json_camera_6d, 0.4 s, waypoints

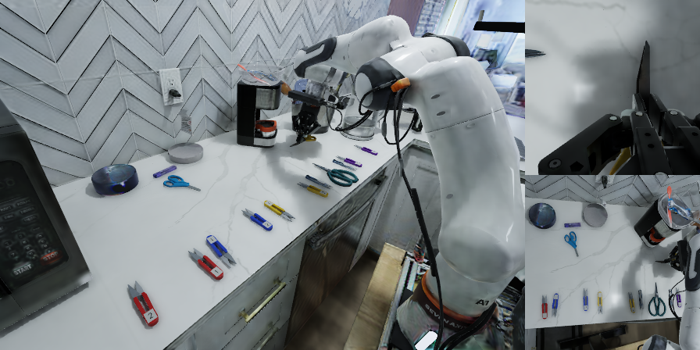R 154 -146 1043, -28 91 30, -73 -40 56, 12. Camera 478, 5 -84 -53
{"arm": {"position": [0.154, -0.146, 1.043], "rotation": [-0.627, 0.058, -0.777, -0.727, -0.404, 0.556], "gripper": 0.012}}

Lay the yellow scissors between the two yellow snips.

{"arm": {"position": [0.141, -0.093, 0.929], "rotation": [-0.191, 0.190, -0.963, -0.974, -0.156, 0.163], "gripper": 0.000}}
